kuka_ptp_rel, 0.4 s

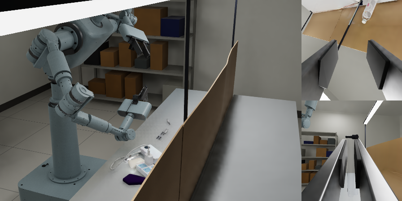R joints 5 56 -8 -79 32 -67 24, 388 -84 298, 9 88 46, 99 -10 1, 9. L joints -118 100 37 -122 -29 23 3, 398 -130 509, 61 -60 -51, 47 80 -38, 42. Camera 1001 -1676 867, -32 88 -34, 94 34 0

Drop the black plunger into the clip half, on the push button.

R: GRIP(3.5)
L: PTP_REL {A1 -0.47, A2 -0.37, A3 3.08, A4 1.99, A5 1.46, A6 -9.52, A7 3.94}
L: GRIP(42.3)
